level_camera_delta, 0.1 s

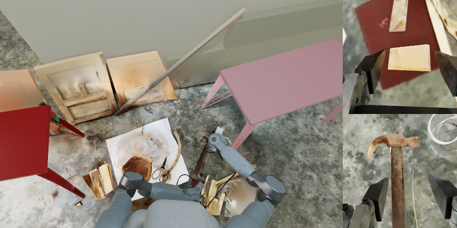R 304 1386 461, 11 96 27, 92 0 -39, 51. L 194 1517 163, 20 96 21, 75 -1 -66, 59. Camera 1544, 1 90 44, 100 -2 0

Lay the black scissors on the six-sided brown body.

R500500500500500500501 L500500500500500500502
